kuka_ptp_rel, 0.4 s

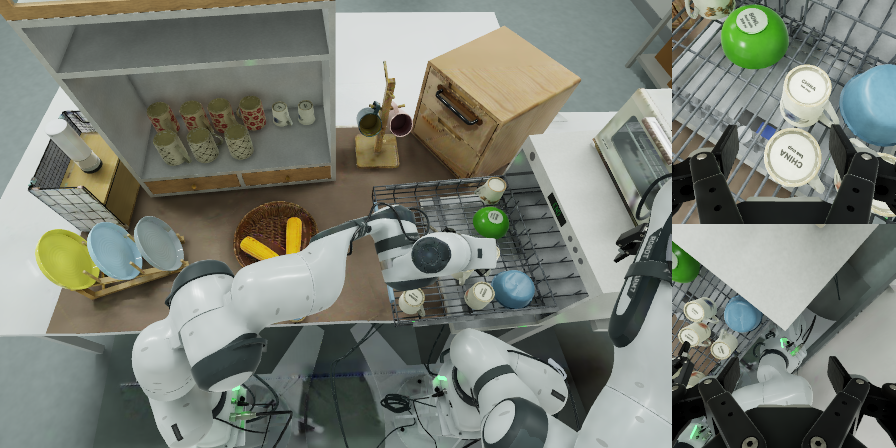R joints -34 -46 -10 -115 -9 69 4, 137 -585 431, -1 0 -100, -73 -68 1, 88. L joints -64 17 -7 -100 21 157 -29, 294 -361 225, 35 -55 -75, -83 -55 1, 71. Camera -89 18 1090, 49 -2 -87, -5 -100 0

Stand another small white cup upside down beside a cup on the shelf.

R: GRIP(88.0)
L: PTP_REL {A1 -1.21, A2 4.21, A3 0.46, A4 4.20, A5 1.21, A6 -0.25, A7 -1.39}
L: GRIP(70.4)
